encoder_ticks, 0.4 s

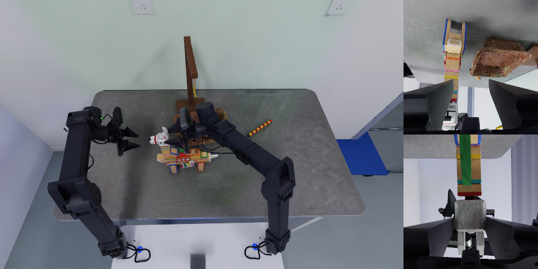R joints 35 116 101 -18 -53 -27, 350 111 276, -8 96 -26, -100 -7 3, 41. L joints 10 102 101 -83 48 83, 367 238 230, 18 -71 -68, 96 27 -2, 46. Camera -92 -8 955, 56 -2 -83, -3 -100 1
2448,3368,3195,1840,1442,1739,41,2167,3212,3200,1106,2593,2992,46

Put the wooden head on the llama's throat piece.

2448,3370,3183,1852,1441,1739,0,2167,3212,3200,1106,2593,2992,46
